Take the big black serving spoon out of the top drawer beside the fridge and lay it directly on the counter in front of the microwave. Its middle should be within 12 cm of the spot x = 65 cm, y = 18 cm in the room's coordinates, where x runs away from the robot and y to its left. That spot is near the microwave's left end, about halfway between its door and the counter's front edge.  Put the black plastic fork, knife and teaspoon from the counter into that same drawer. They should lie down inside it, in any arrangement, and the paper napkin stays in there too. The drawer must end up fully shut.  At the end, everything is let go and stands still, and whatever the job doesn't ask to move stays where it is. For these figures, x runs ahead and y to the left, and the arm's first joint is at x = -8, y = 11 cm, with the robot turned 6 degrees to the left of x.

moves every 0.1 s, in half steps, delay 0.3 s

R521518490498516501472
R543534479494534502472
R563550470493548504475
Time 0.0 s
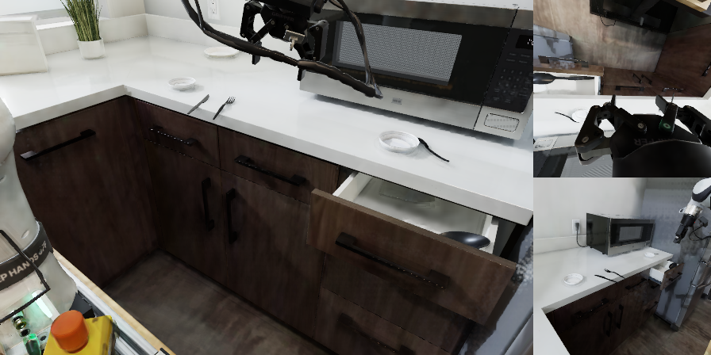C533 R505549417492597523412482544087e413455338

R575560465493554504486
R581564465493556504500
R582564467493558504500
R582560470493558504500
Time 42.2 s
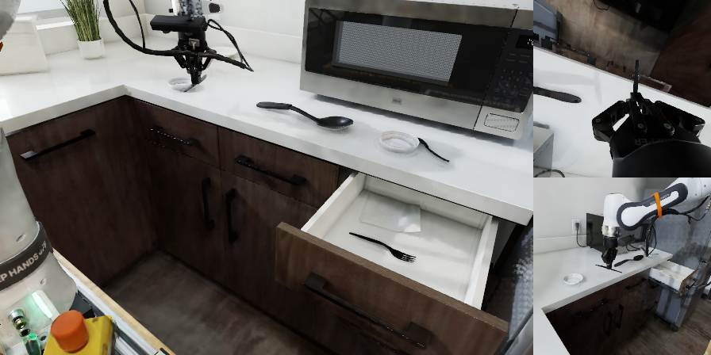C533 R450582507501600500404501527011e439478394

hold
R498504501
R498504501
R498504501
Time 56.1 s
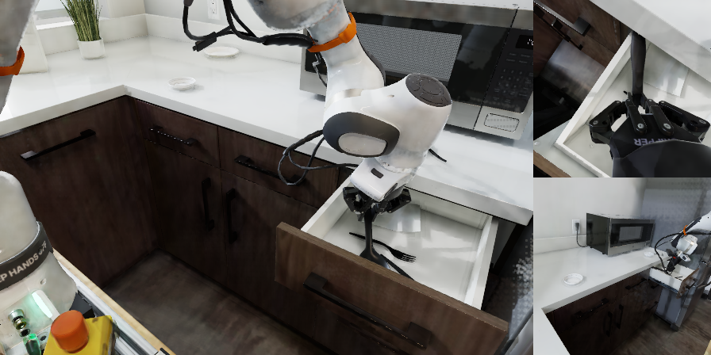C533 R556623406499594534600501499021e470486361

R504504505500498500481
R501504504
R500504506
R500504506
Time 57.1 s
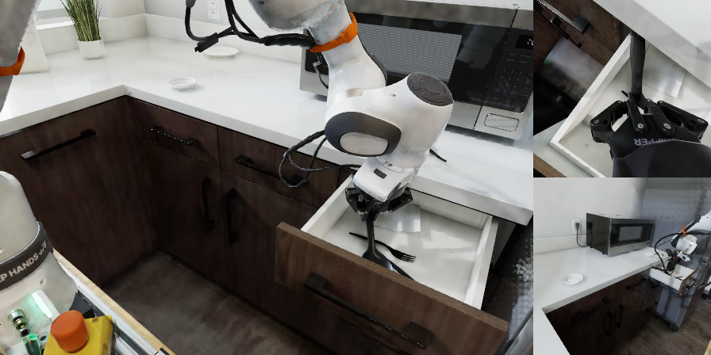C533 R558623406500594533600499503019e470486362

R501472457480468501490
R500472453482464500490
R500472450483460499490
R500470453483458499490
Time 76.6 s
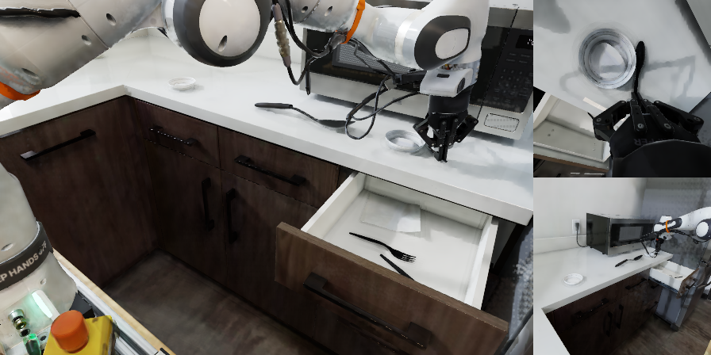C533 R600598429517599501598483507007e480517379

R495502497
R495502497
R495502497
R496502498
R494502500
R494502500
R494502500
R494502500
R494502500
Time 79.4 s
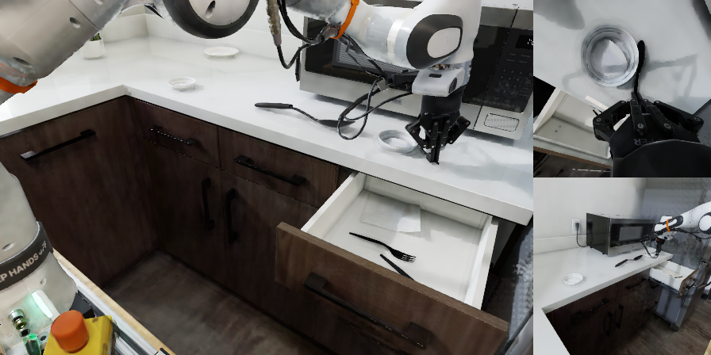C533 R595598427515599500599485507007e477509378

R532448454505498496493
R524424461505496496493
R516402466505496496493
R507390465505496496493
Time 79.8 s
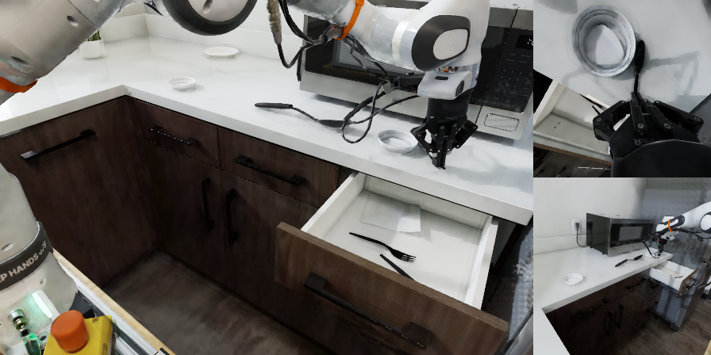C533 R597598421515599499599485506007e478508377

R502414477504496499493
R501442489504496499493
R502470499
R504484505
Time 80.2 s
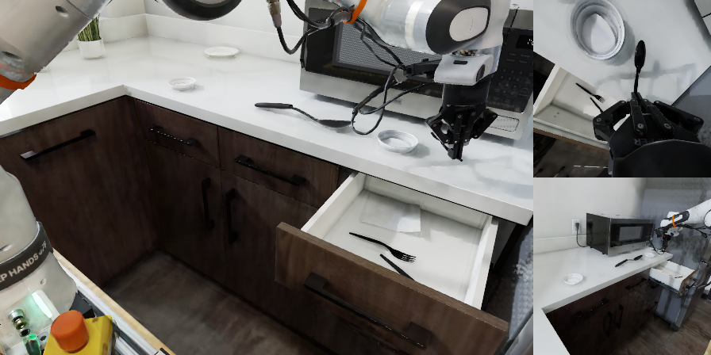C533 R599587415517599499598483505007e477503374

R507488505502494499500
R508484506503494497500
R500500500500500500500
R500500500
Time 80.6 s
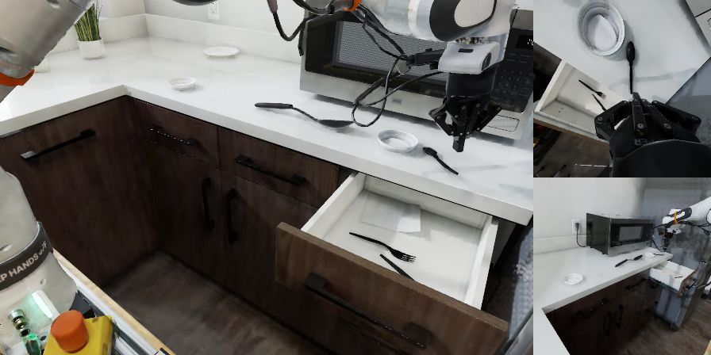C533 R598584413516599499599484505000e476500372

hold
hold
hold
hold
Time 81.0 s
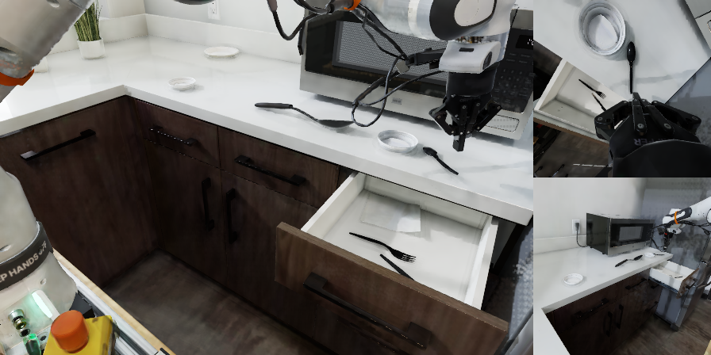C533 R598583413516599499599484506000e476500372

R505516525501498504526
R509530548501496510526
R516540565502494512523
R528540563502494509513
R532548547
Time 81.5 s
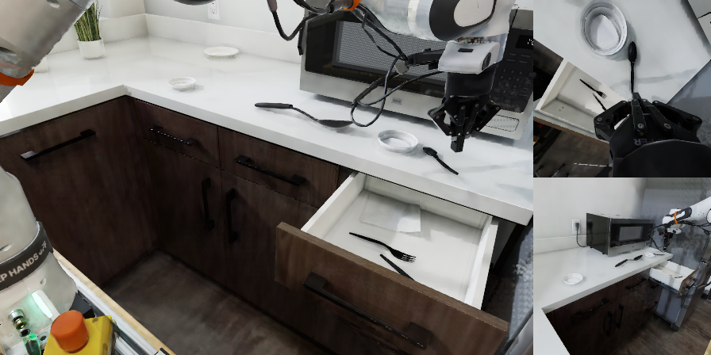C533 R597584414514599499599486507008e476501373

R530550532e524600513
R524546522e515568508
R517538517e508546506
R516522513e504530505
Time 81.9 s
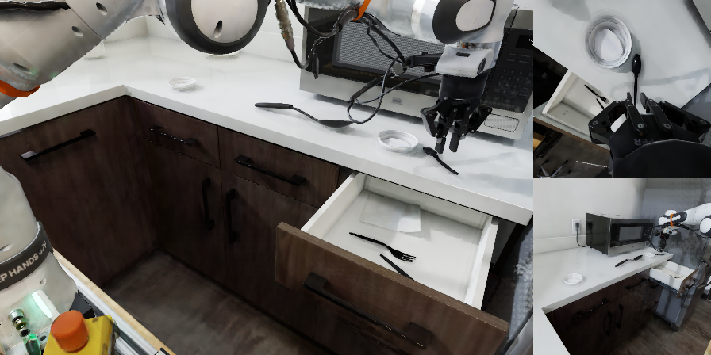C533 R597589421508600500599492509026e480513375

R516516513502498493500e504524505
R518516511502498493500e503522503
R518514511502498493500
R513516510
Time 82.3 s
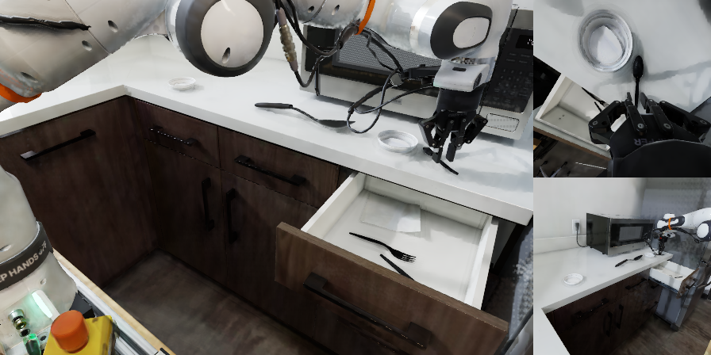C533 R597595422507600500599493509026e482519376

R513518510
R512518508
R512520508
R511518509
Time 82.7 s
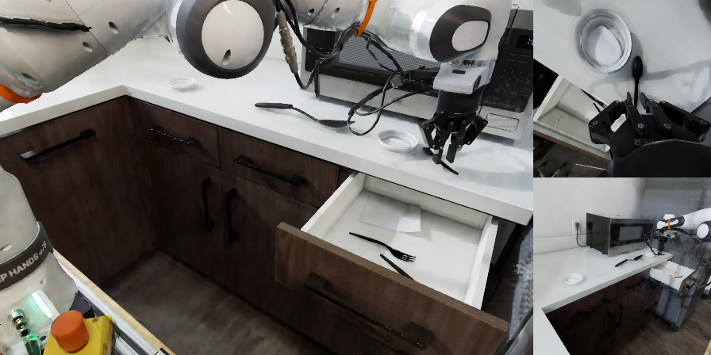C533 R598596422508600500599492509026e482519376

R511516509
R511514509
R512512508
R512510508
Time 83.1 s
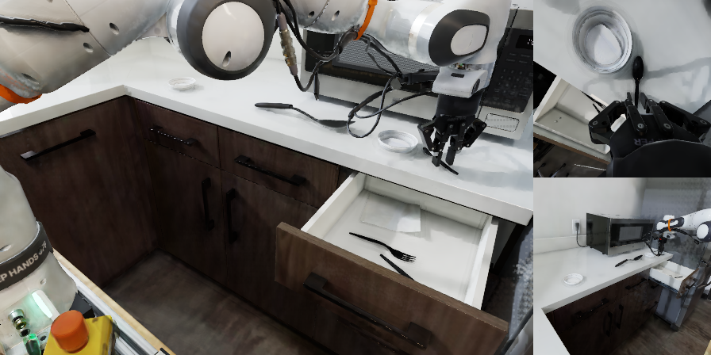C533 R598598422508600500599492509026e482520376

R512510508
R512510508
R512508508
R509508508
R507508505
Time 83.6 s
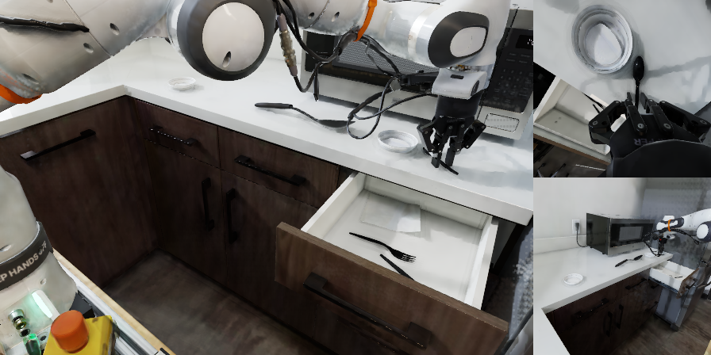C533 R598598422508600500599492509026e482520376

R505508503
R504508502
R504508502
R504508502
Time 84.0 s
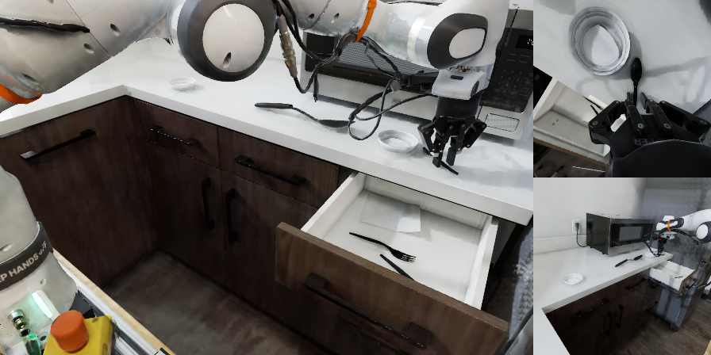C533 R599598423510600501599490509026e482520376

R503508500
R503508500
R503508500
R503508500
R500508500
R500508500
R500508500e501512502
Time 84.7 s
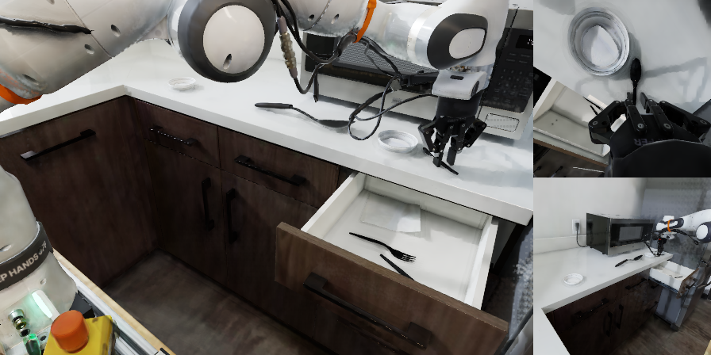C533 R599598423510599501599490510026e482521376

R500508500498500501473
R500508500498500501473
R499508498498500501476
R495502494498502501487
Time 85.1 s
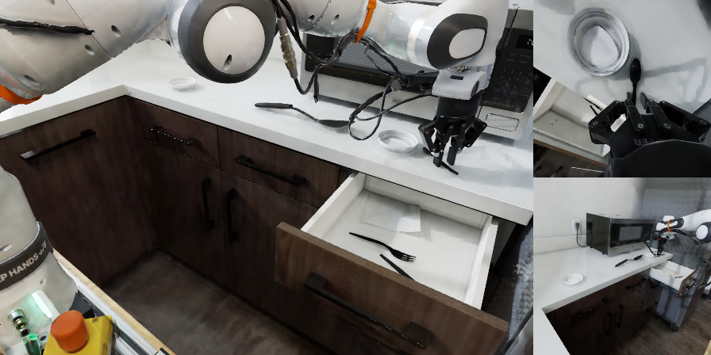C533 R599598423510599501599490510025e482521376

R496500493498502501492
R496500493498502501492
R496500493498502501492
R496500493
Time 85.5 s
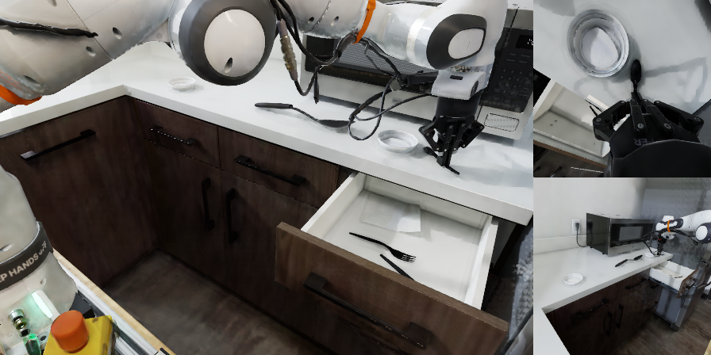C533 R600598424510599501599490510008e482521377

R496500493
R496500493
R496500493
R496500493
R496500493
R496500493
R496500493
R496500493
R496500493
R496500493
R496500493
R496500493
R496500493
R496500493
R496500493
R496500493
R494488492
R494478492
R491456492
R488436492
R488436492
R486440493
R485450492
R485460492
R485464492
R485464492
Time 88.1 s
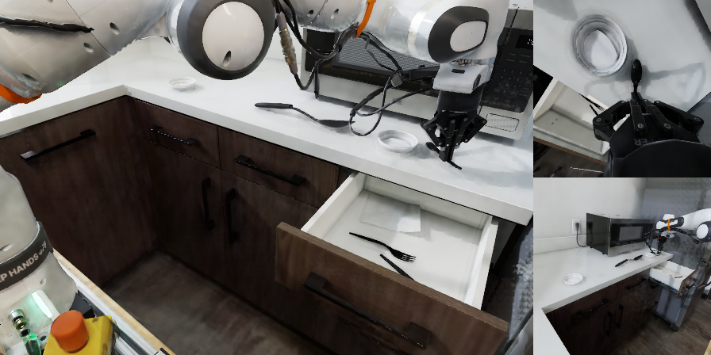C533 R600595424511599501599489510008e482520376

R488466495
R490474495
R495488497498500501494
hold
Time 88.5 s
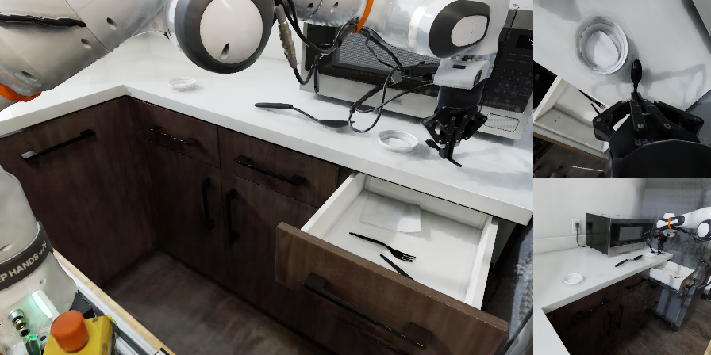C533 R599593423510599501599490510007e481517376

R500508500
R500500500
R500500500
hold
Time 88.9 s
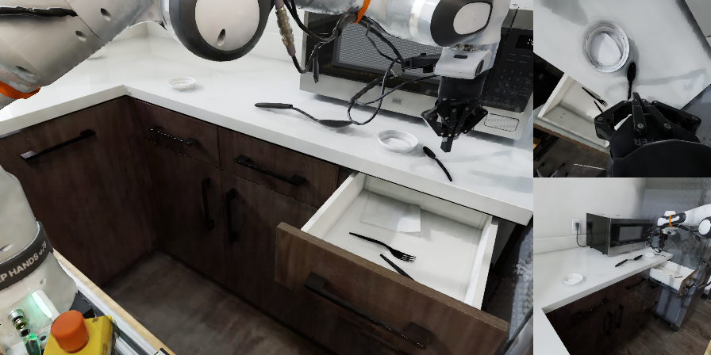C533 R597589423509600501599491510000e480514376

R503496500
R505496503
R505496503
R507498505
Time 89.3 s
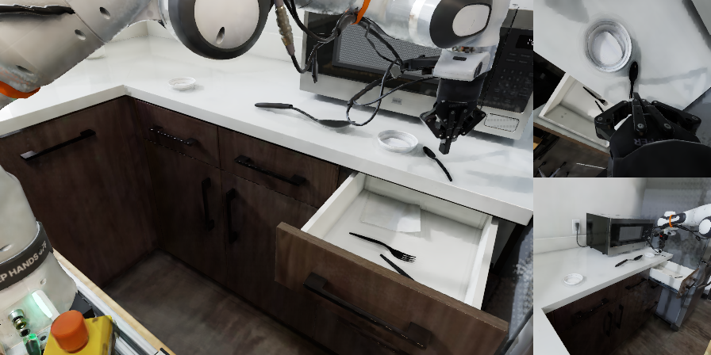C533 R597590422508600500599492510000e480514376

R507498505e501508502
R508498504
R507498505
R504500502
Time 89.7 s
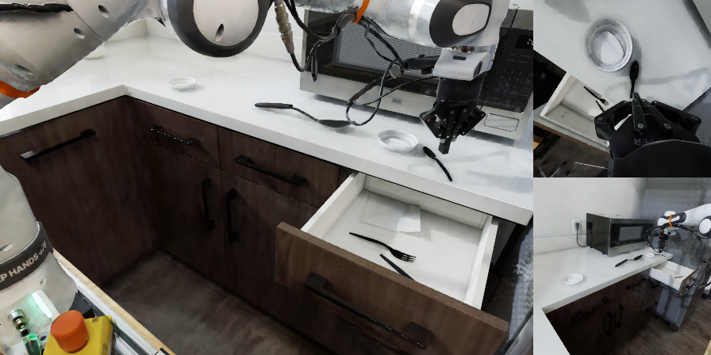C533 R596590422508600500599492510000e480513376

hold
Re503510500
Re503510500
Re503510500
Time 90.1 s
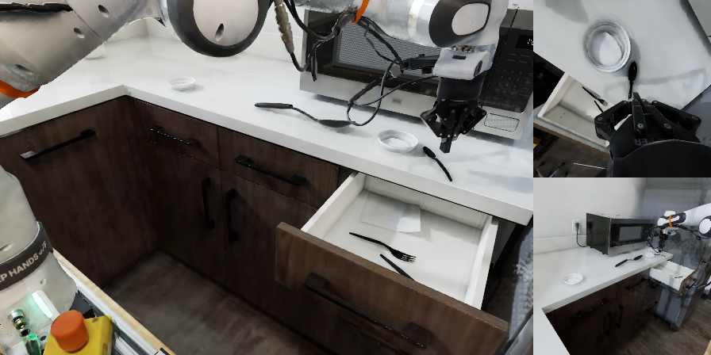C533 R597590422510600500599490510000e480513376

Re503510500
R498510494506504508526e509516489
R494522487514508514526e514522480
R494522487514508514523
R495526491517508514513
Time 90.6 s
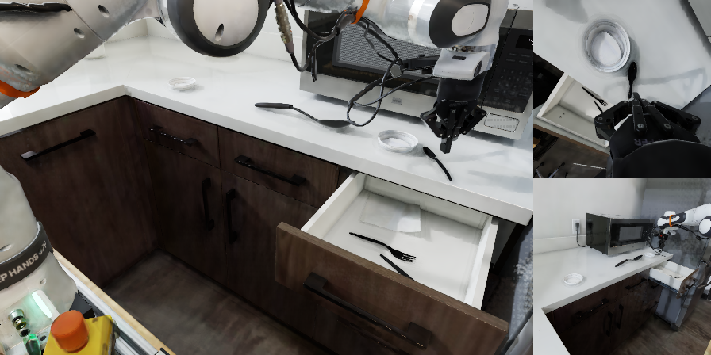C533 R597590422510600500599490510001e480513376

R493526501517506514500
R492528509519504516500
R493528514519504516500
R499520514516504513500
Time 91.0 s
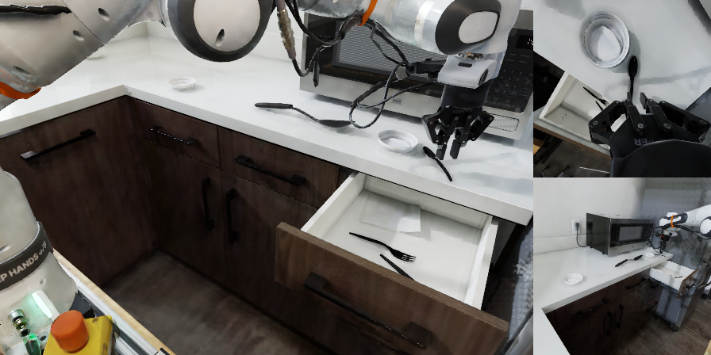C533 R597592419506600503600494505026e481514374

R505518515515502508500
R505518515512500505500
R505516515511500504500
R503514513511500504500
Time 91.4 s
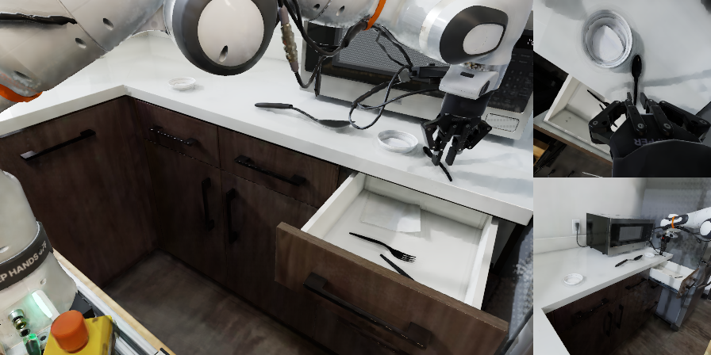C533 R596595419501600507600499503026e482517372

R506512513511500504500
R506512513510500502500e510538497
R506510513510500502500
R506508513510500502500
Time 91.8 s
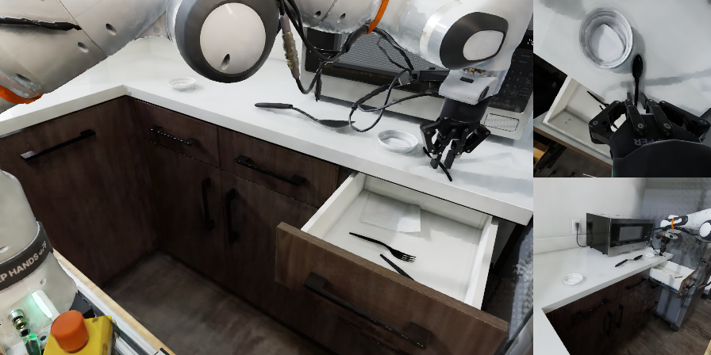C533 R595597419500600508600500502026e483518372

R508506512510500502500
R508506512510500502500
R509506511510500502500
R509506511510500502500
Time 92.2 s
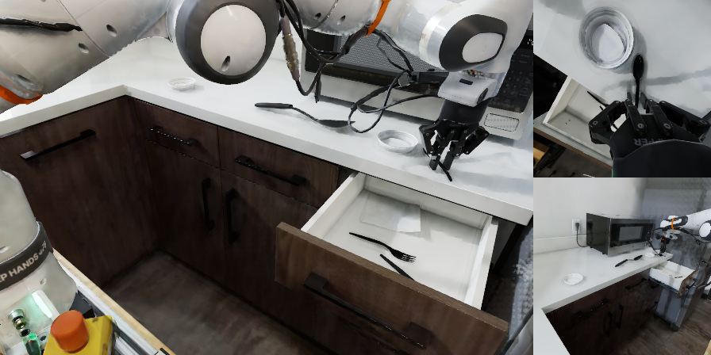C533 R595598419500600508600500502026e483519372

R508502509508500501500
R508502509506498500500
R506502508e504522502
R506504508
R505504506
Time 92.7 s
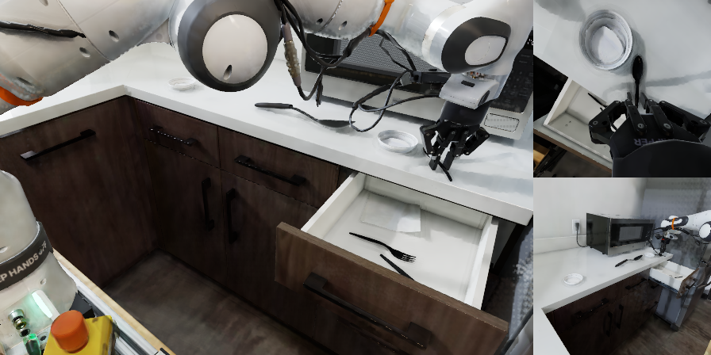C533 R595598420498599511600502501026e484521372

R504504505
R503504503
R501504502
R500504503
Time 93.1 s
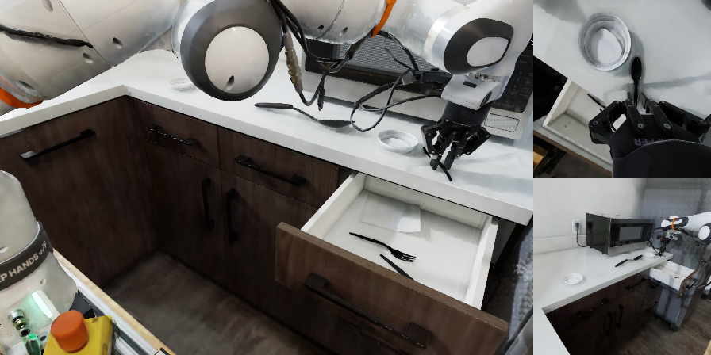C533 R596598420498599512600502502026e484523372

hold
hold
hold
hold
